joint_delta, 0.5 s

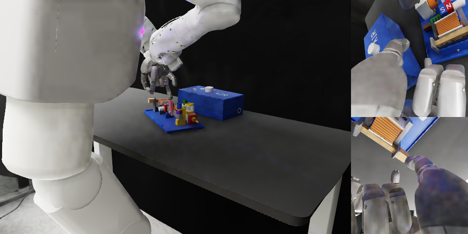R joints 83 -13 -17 81 -125 12 4, 392 118 96, 9 1 -100, -49 -87 -5, 24, tips -41 -83 195, -38 -113 194, -19 -80 97, 0 -82 92, 20 -87 81. L joints 96 -6 -80 40 57 40 -33, 490 94 89, -39 -84 -38, 3 40 -92, 45, tips -47 74 198, -45 127 199, -17 78 100, 1 80 93, 21 82 84. Camera -416 -699 347, 73 62 -30, 65 -76 0

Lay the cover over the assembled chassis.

R505496503510504506501502t500499500i500501500m500500500l500500500 L500500500499500500500502t500501500i500500500r500500500
